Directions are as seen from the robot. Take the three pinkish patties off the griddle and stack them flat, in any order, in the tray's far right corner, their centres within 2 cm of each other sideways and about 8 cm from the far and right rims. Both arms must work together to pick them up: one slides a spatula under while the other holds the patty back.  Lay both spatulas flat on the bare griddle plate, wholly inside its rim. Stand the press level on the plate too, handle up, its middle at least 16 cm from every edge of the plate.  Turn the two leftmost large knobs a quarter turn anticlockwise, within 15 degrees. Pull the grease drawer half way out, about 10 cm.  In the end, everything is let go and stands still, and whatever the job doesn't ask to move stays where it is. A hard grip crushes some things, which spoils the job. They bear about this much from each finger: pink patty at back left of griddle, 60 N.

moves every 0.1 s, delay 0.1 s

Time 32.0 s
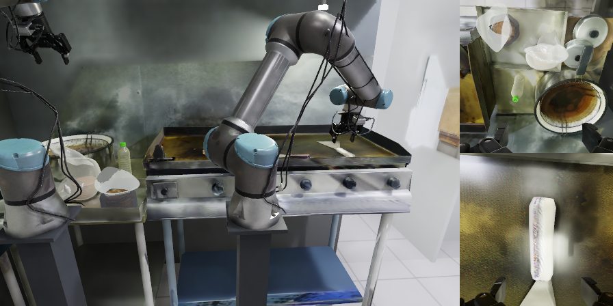C521 R637606562499597523401502487088 L344513505495588547400499492087

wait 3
R498500500500501501500
R496500499500503501500
R493499499500506502500
R489498498499509503500
R485497497499512503500
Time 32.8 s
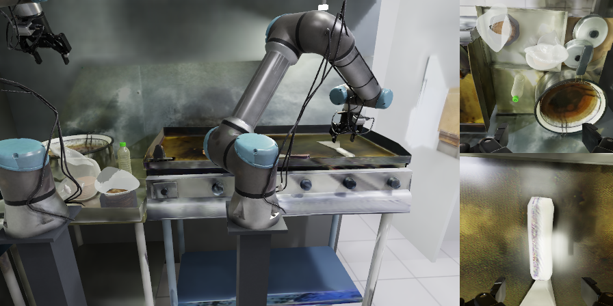C521 R636606562498597524401501490088 L344513505495588547400499492087

R482496497498515504500
R479496496498518505500
R477495495498521505500
R474495494497523506500
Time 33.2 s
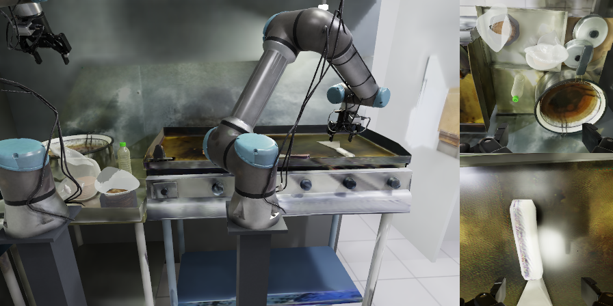C521 R633605562498597523400498501088 L344513505495588547400499492087

R471495493497526506500
R469494492497528506500
R466494491497530507500
R465494490497532507500
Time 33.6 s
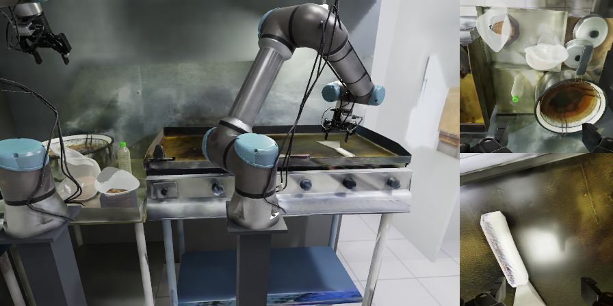C521 R627603560498598521403493522088 L344513505495588547400499492087

R463494489497533507500
R462494488496535507500
R460494488496536507500
R459494487496537507500
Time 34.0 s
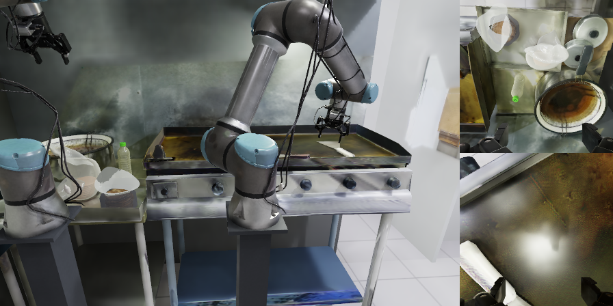C521 R618601558498598519413489547088 L344513505495588547400499492087

R458494485496538507500
R457494484496539507500
R456494483496540507500
R456495482495541506500
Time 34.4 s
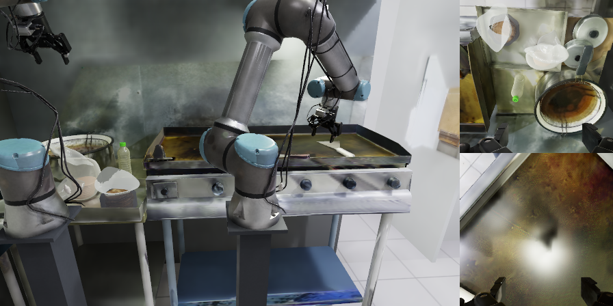C521 R608600555497599517432486572088 L344513505495588547400499492087

R456495481495541506500
R456496481495542506500
R456497480495542506500
R457497479496542505500
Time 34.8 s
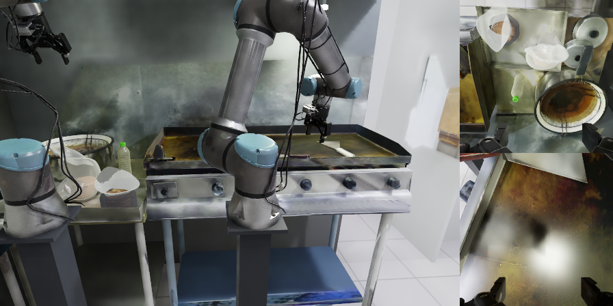C521 R598598551498599514462486591088 L344513505495588547400499492087

R457498478496541505500
R458498477496541504500
R459499477496540504500
R460499477496539504500
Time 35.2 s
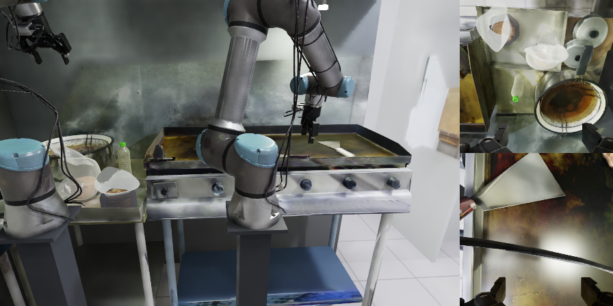C521 R586597545498599511500489599088 L344513505495588547400499492087

R461500477496538503500
R463500478496537503500
R464501478496536503500
R466501478496535502500
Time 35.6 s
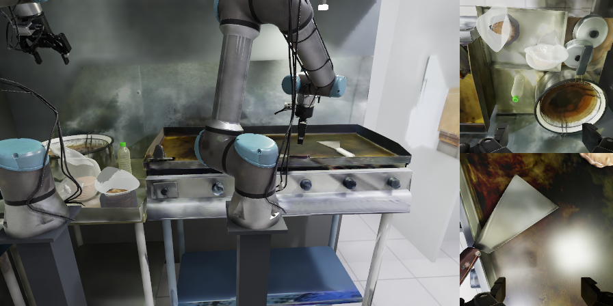C521 R579597541498600509528492596088 L344513505495588547400499492087

R468502478497533502500
R470502479497532502500
R472502480497530502500
R474502481497527501500
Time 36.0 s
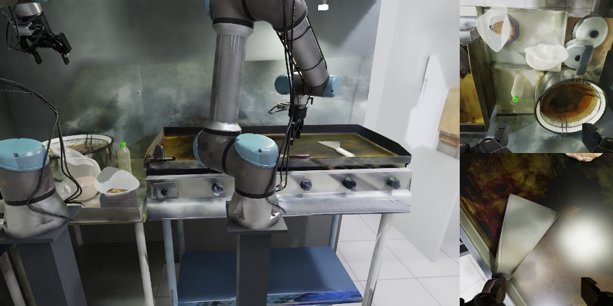C521 R570597535498600506556496583088 L344513505495588547400499492087

R476502482497525501500
R478503483498522501500
R481503485498520501500
R484503487498517500500
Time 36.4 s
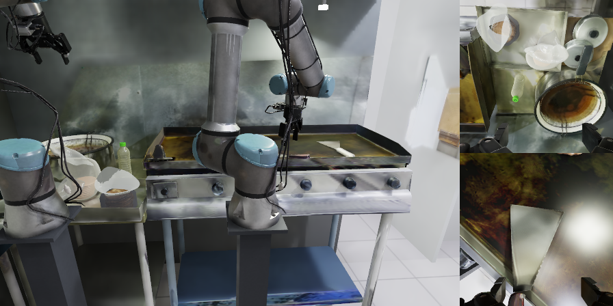C521 R565598531499600505572498570088 L344513505495588547400499492087

R487502489499515500500
R489502492499511500500
R492501494499508500500
R495501496499505500500
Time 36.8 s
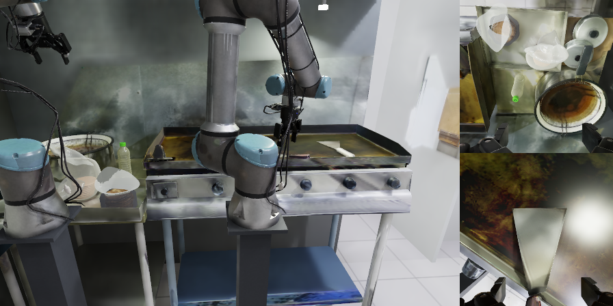C521 R562598529499600504579498561088 L344513505495588547400499492087

R497501497499503500500
R498501498
R498501498
R499501499
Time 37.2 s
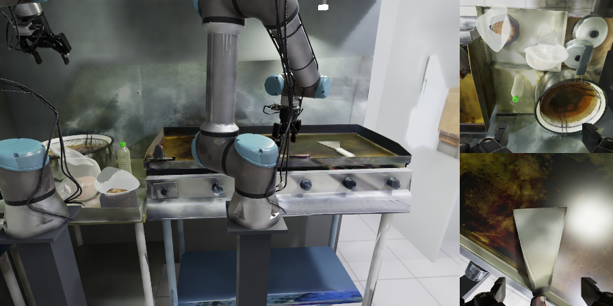C521 R561598528499600503581499559088 L344513505495588547400499492087

hold
hold
hold
R499506501501500500485
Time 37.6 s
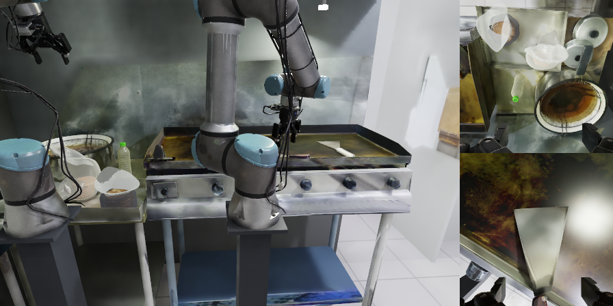C521 R561598528499600503581499559088 L344513505495588547400499492087

R499512503501500500485
R498517505501500500485
R498521506
R498523506500499501493
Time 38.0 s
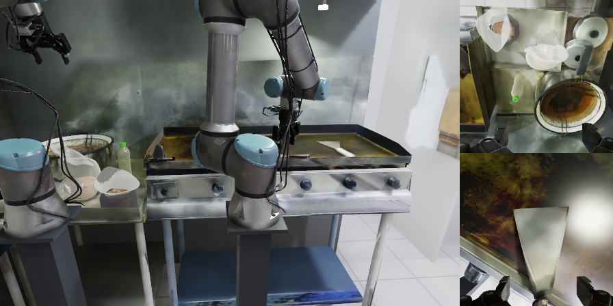C521 R560601529499600504581499559072 L344513505495588547400499492087

R498523506
R498523505
R499524504
R499523503
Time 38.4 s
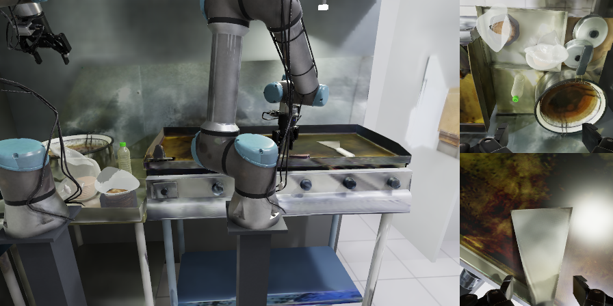C521 R560606530499600503581499559072 L344513505495588547400499492087

R500523502
R500520501
R500514501
R500509501
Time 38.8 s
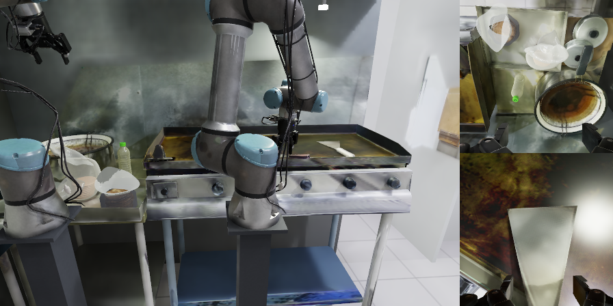C521 R560612530498600503581499559072 L344513505495588547400499492087

R500505501
R500503501
R500501501500500500460
R500501500500500500460
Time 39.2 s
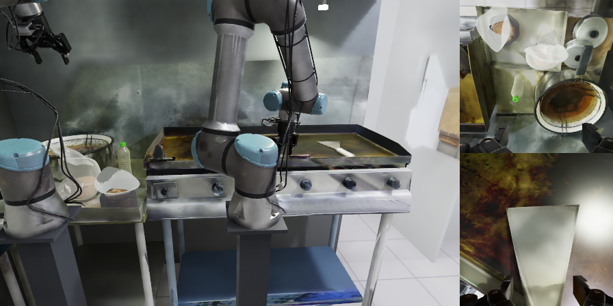C521 R560613530498600503581499559072 L344513505495588547400499492087

R500500500500500500460
hold
R500500500500500500460
R500500500500500500460
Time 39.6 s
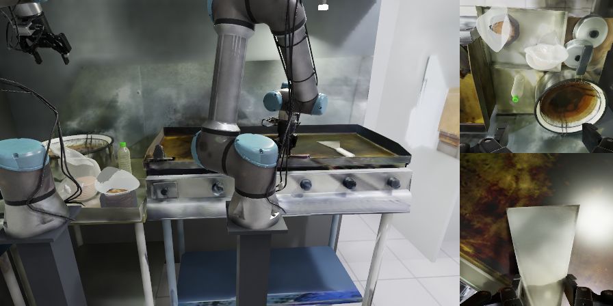C521 R560613530498600503581499559053 L344513505495588547400499492087

R500500500500500500460
R500500500500500500460
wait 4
R500480500
R500460500
R500460500
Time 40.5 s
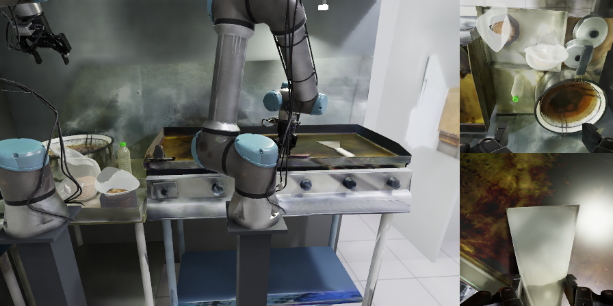C521 R560612530498600503581500559053 L344513505495588547400499492087

R501467501
R500479500
R501488501
R501494501
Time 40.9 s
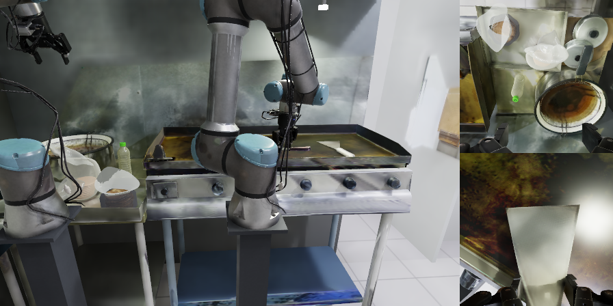C521 R560604530498600503581500559053 L344513505495588547400499492087

R501496501
R501498501
hold
hold
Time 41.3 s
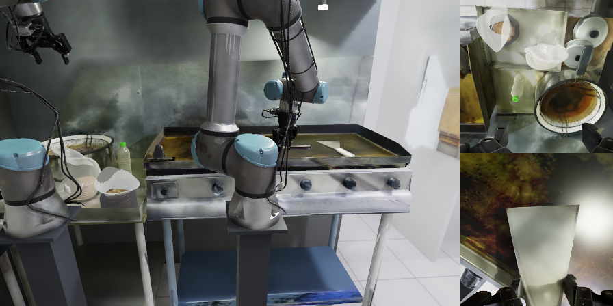C521 R560603530498600503581499559053 L344513505495588547400499492087

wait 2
R496501504500497500490
R485503517500487500490
R468505535501474501490
R447508553501459501490
R427511567501447502490
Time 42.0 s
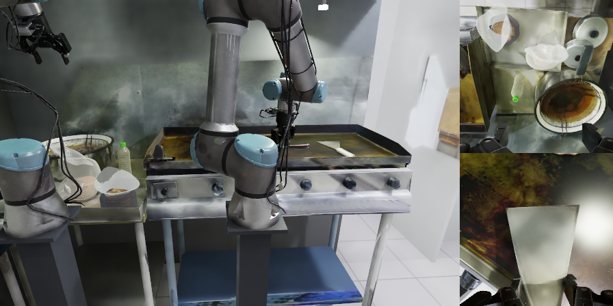C521 R557603534498600503575499567053 L344513505495588547400499492087

R411514572501439502490
R403516570500437502490
R406516561500442502490
R422514546500454502490
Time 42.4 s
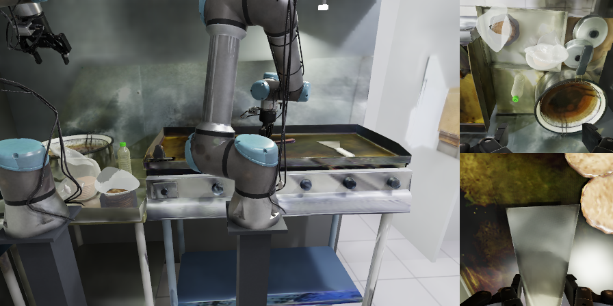C521 R535606553495600502530499595053 L344513505495588547400499492087

R446510529500469501490
R467507517500482501490
R482504508500491500490
R491502503500495500490
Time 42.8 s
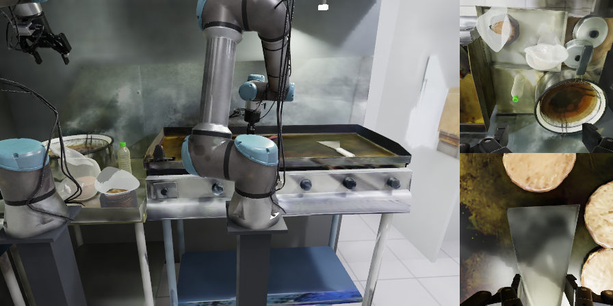C521 R523608560494600501506499600053 L344513505495588547400499492087

R496502501
R498501500
hold
hold
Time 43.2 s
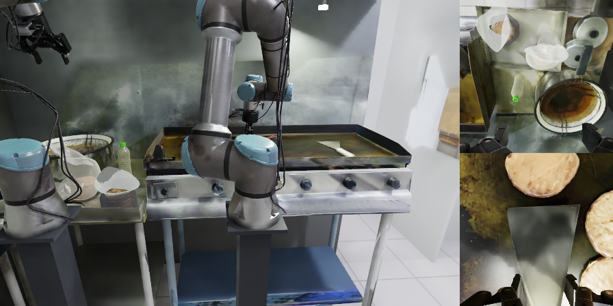C521 R522609560493600501503499600053 L344513505495588547400499492087

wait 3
L503501504500501500500
L512504515499506501500
L526508531497512502500
L545515551495521503500
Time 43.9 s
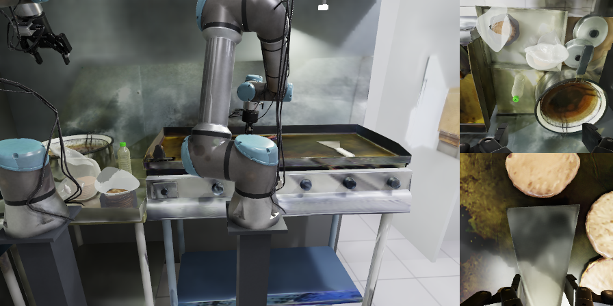C521 R522609560494600501503499600053 L344513506496588546400499493087

L565524570494529504500
L585537587492537505500
L572532571494531504500
L587544578493536505500
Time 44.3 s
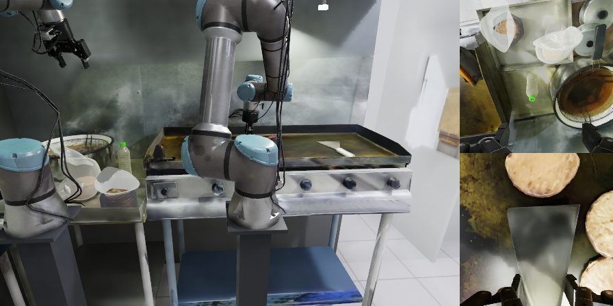C521 R522609560494600501503499600053 L360520524503591541402495519087

L602558582493541505500
L585550566495533504500
L603567571494539504500
L578552551496529502500
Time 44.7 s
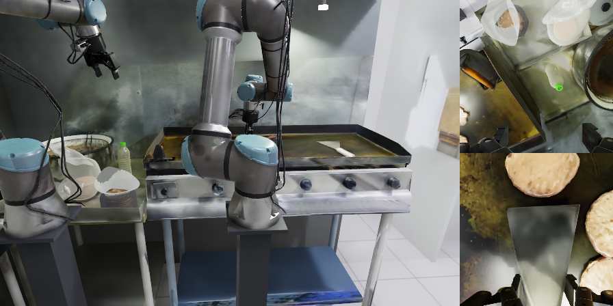C521 R522609560494600501503499600053 L382531541511593534412493547087

L597570555495536503500
L575555540496528502500
L596577544496535502500
L574561532497527501500
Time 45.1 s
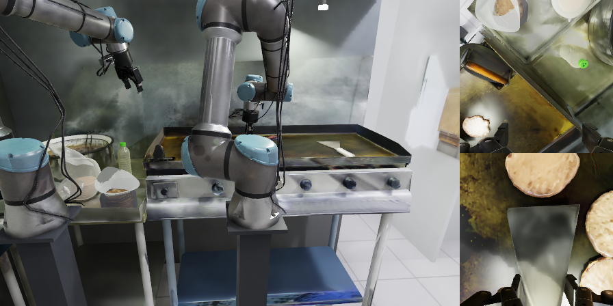C521 R522609560494600501503499600053 L400544552517595528426494566087

L594583533496534501500
L573565524497526501500
L590586522497533500500
L601603518497537500500
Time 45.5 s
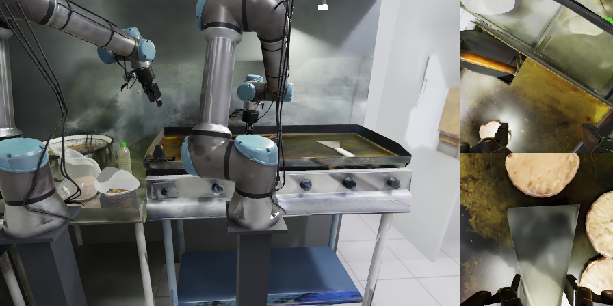C521 R522609560494600501503499600053 L420562560522596520445495583087

L583586512497531500500
L588597506497533499500
L585600500497532499500
L565579498498525499500
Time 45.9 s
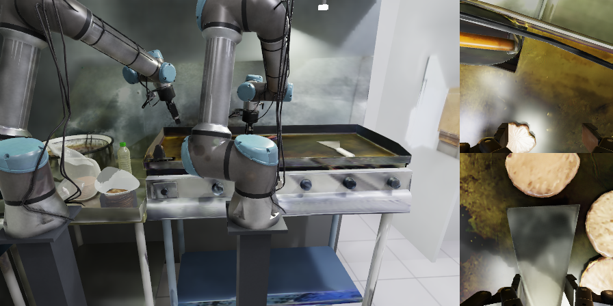C521 R522609560494600501503499600053 L444586564526596509473498596087

L562578494498524499500
L552569492499521499500
L542556492499517499500
L529540494499512499500
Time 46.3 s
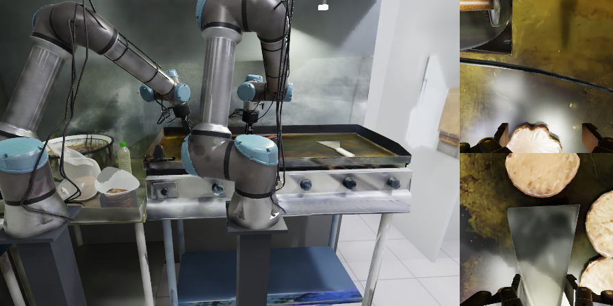C521 R522609560494600501503499600053 L458605562528596503492500600087

L518524496500508499500
L509513498500504499500
L505506499
L503503499
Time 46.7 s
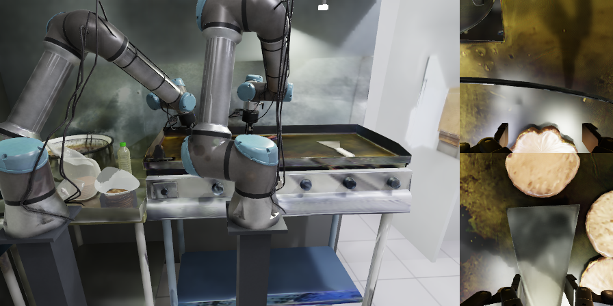C521 R522609560494600501503499600053 L462610561529596501498500600087

L502502499
hold
hold
hold
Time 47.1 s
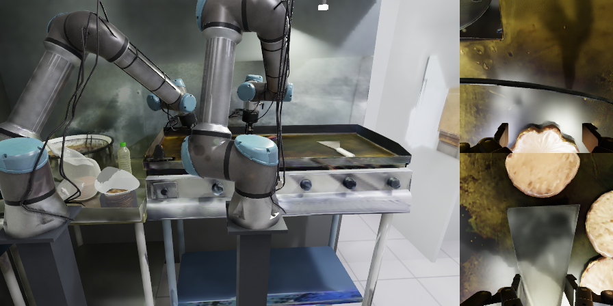C521 R522609560494600501503499600053 L462611561529596501498500600087

hold
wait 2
R500501500 L499500501500500500460
R500502501 L499501501500500500460
R500503501 L499501501500500500460
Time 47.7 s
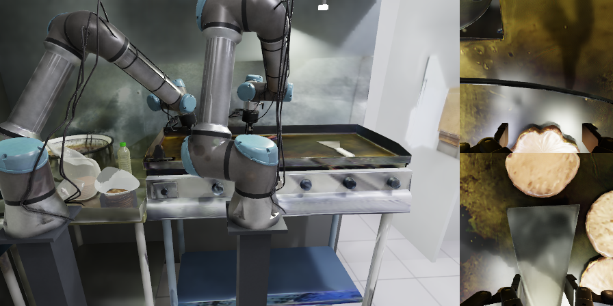C521 R522609560494600501503499600053 L462611561529596501498500600087

R500504501 L499502501
R500505501 L499502501500500500460
R499505501 L499502501500500500466
R499505500 L499502501500500500481
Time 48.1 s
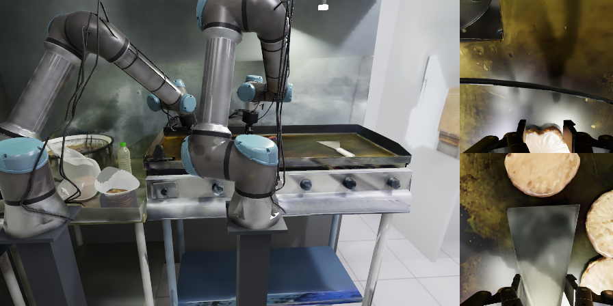C521 R522610560494600501503499600053 L462611561529596500498500600047

R499504500 L499502500500500500482
R499504500 L499502500500500500486
R500504500 L499502500500500500494
R500505500500501499490 L499502500
